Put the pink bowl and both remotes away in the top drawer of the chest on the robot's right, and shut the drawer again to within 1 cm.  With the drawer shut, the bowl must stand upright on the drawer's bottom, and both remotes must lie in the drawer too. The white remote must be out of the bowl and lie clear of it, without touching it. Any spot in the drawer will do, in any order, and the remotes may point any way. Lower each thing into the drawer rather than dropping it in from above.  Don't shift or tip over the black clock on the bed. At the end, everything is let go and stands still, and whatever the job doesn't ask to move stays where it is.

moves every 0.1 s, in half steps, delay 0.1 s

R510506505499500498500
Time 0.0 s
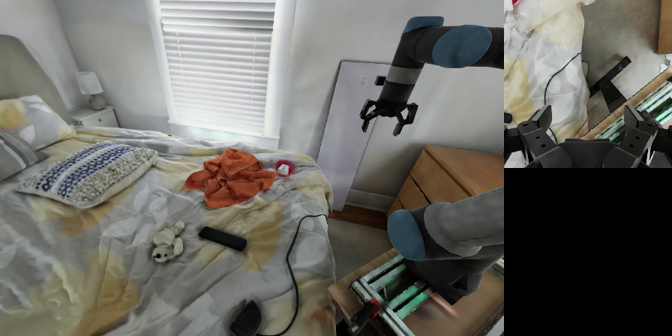C534 R606568402501600501596499472085

R522514512500500496500
R553534528498500489500
R574548538495500484500
R605568554492500479500
R619576559492498477500
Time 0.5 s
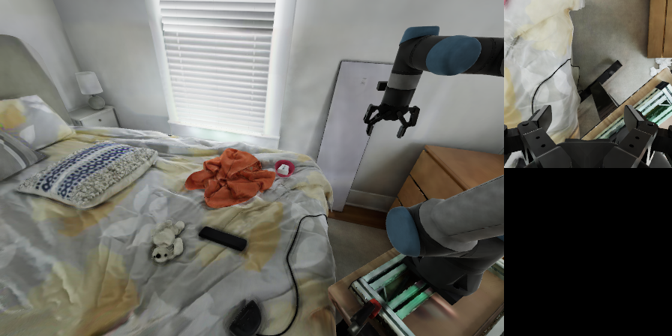C534 R619575409510600499596490472085

R629582565493498474500
R628582563493498474500
R629582565491500475500
R629584565491500475500
R628582563491500475500
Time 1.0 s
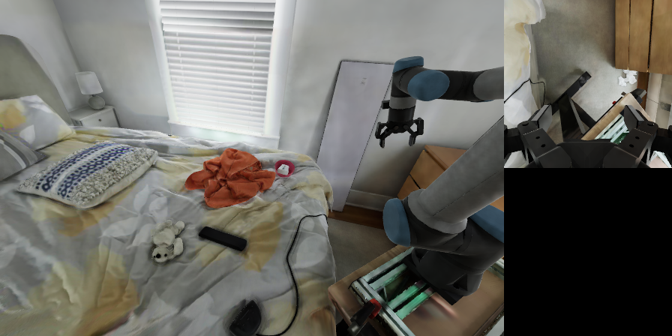C534 R649593425530595494592470474085

R627584561491500475500
R627582561491500475500
R626584564491498475500
R626580564491498475500
R626580564491498475500
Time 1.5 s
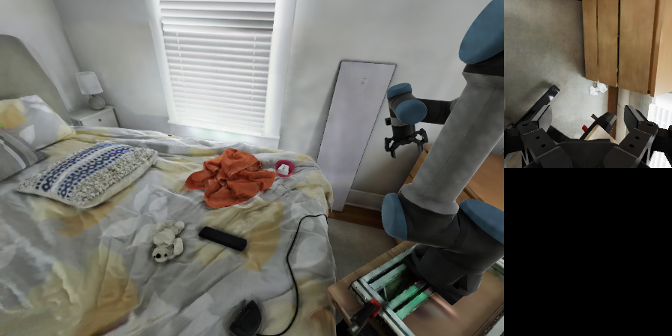C534 R678611440549587489584450477085

R629580565491500475500
R627580566493500474500
R628580563492500477500
R627582561493500478500
R630584559493500481500
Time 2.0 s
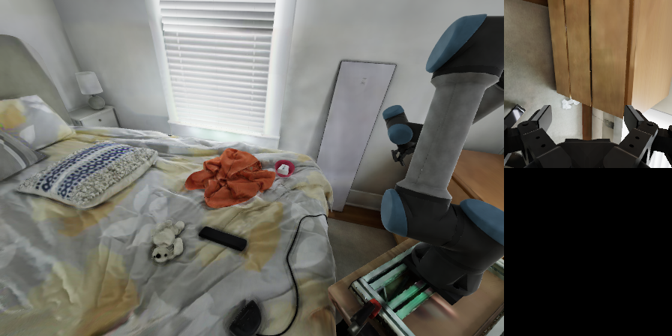C534 R704627454564576485573435480085

R629584557494498480500
R630584552493498478500
R630586547492498477500
R632588539491500475500
R632590536491500475500
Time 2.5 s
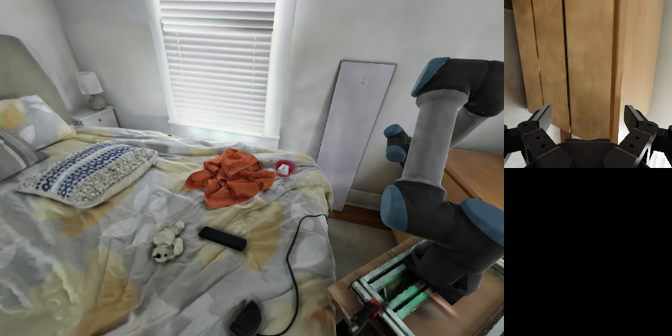C534 R734645467576563483561422484085

R633592526490500473500
R633592519490500473500
R618584503491500475500
R604576495492500477500
R569554489494500483500
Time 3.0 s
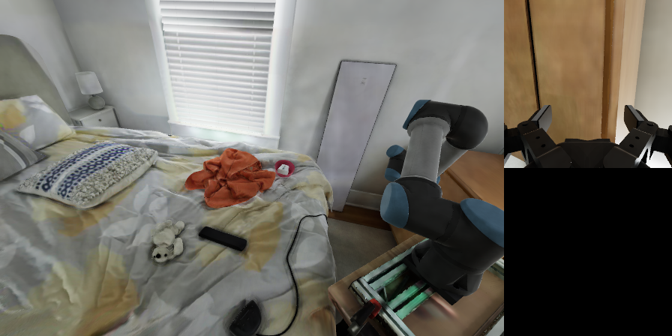C534 R766666472588542479541409490085

R545538488495500489500
R518518491
R507512493
R501506497
R500506496
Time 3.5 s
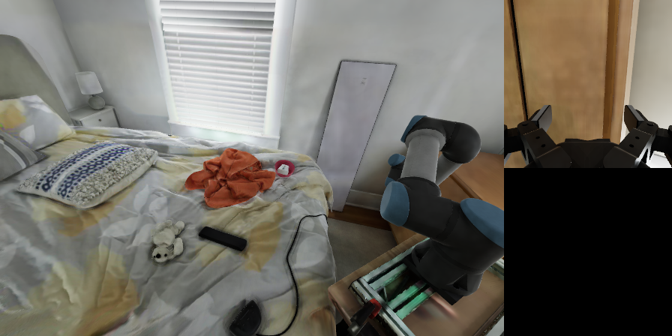C534 R772670471590537479536407491085

R500506496
R500506496
hold
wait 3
R508506497499500498500
R518510495500500496500
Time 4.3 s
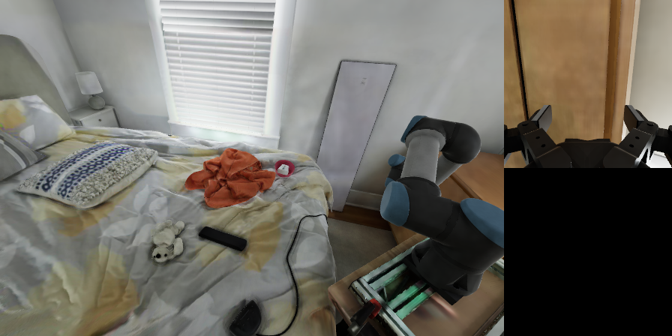C534 R772671471590537479536407492085

R545524488498500489500
R564532485498500485500
R575540480495500482500
R574540481496498483500
R555530486497498488500
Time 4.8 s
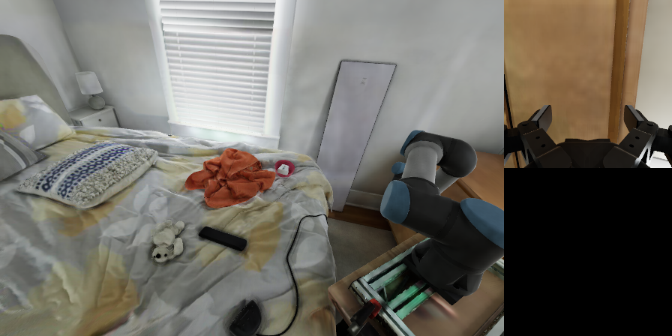C534 R784677468594528478527404494085

R538520492497500492500
R517508496
R508504497
hold
hold
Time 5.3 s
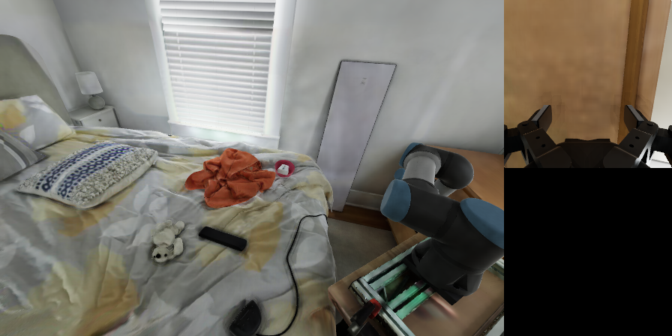C534 R790681466595523478522403495085

hold
R512496500500496500500
R522496498502492499500
R528498496500494500500
R526500496
R519504497
R513508499
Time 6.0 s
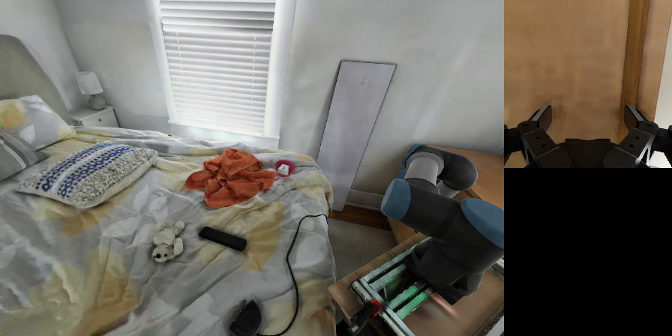C534 R795680465595523480522403496085

R511510498
R510508496502500503500
R506508498503500508500
R502508499502500511500
R497506502502500511500
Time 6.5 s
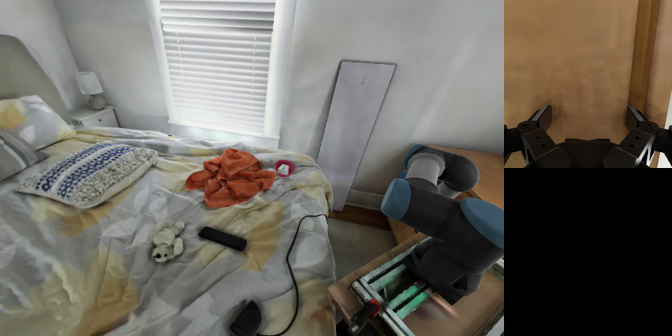C534 R797682465595525481525403495085

R492506503501498513500
R484506505501498513500
R477506505501498513500
R463506509500500512500
R453506511500500512500
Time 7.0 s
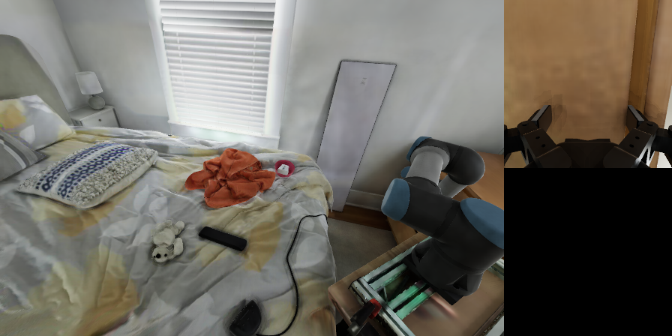C534 R794682465592534481533406493085

R436506515500500512500
R425506517502498511500
R409506520501498509500
R401506520501498509500
R395506522499500510500
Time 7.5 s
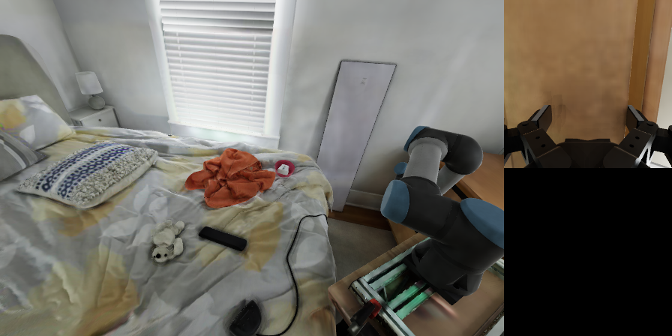C534 R779682469590540482539408491085

R394506523499500510500
R393506521499500510500
R391506522499498510500
R393504521499498510500
R393506521501498509500
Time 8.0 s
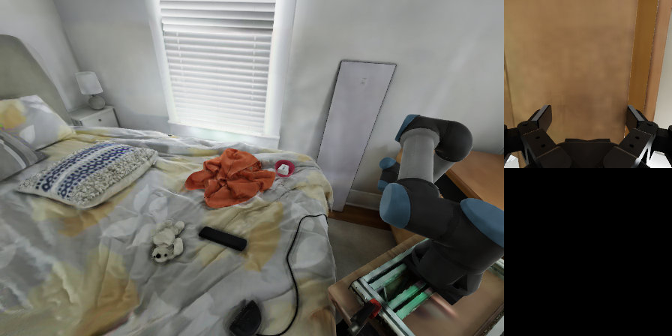C534 R754681474587547482546412490085

R396506519501498509500
R402506518501498509500
R414506514499498510500
R425506512500500512500
R440506510500500512500
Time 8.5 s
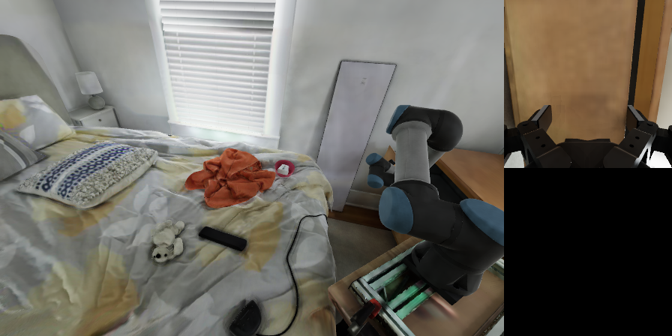C534 R734681478584552483551415489085

R449506506500500512500
R464506504499498510500
R471506502499498510500
R482494502501498509500
R488480500502500511500
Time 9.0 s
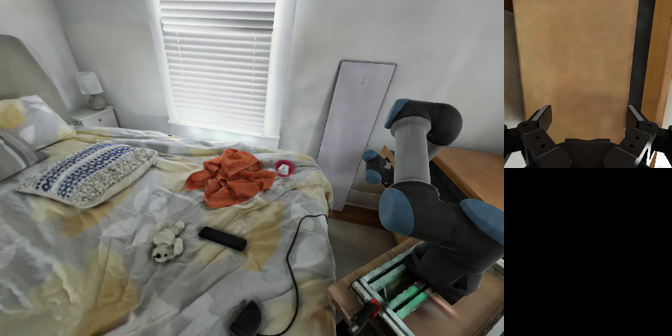C534 R728681479580557484556418488085

R491454501502500515500
R491434501504500521500
R485410502507500533500
R480398506510500546500
R478394507510500548500
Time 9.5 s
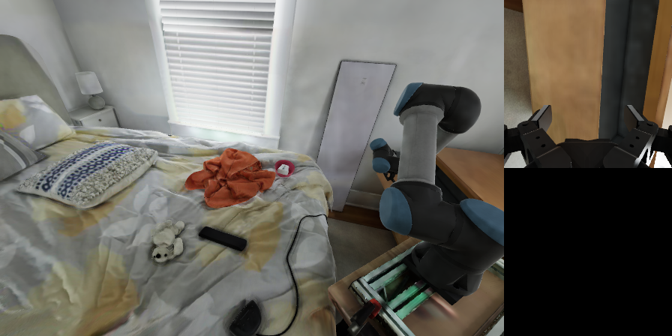C534 R725666479566574486572433485085

R478402507510500546500
R483428504508500531500
R489450502507500522500
R496476500503500508500
R499486498
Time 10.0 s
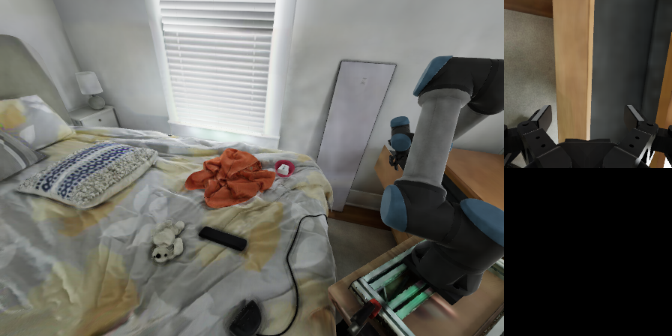C534 R722652480546588491587453482085

R500494500
R500496500
R498496501
R498496501
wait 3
R487496494499498503500
R474494488499496503500
R440488472500490504500
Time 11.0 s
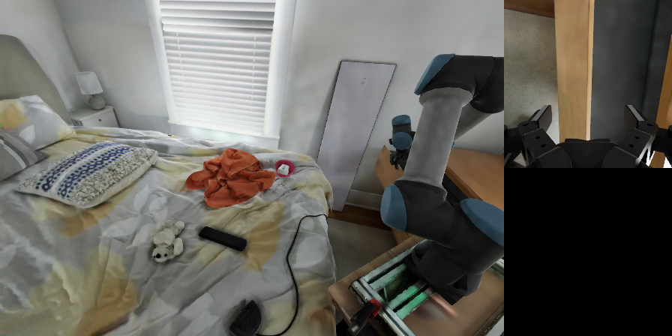C534 R720651480546588491587453483085

R413484461502486506500
R377480445501480509500
R361478439502478511500
R349478435502474511500
R351478434502476511500
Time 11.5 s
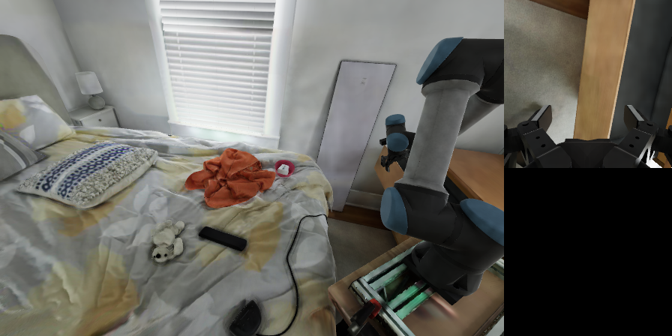C534 R693647467540592498591460496085

R351480434500476512500
R351482434500476512500
R351484434500474512500
R349486435502474511500
R350486432502476511500
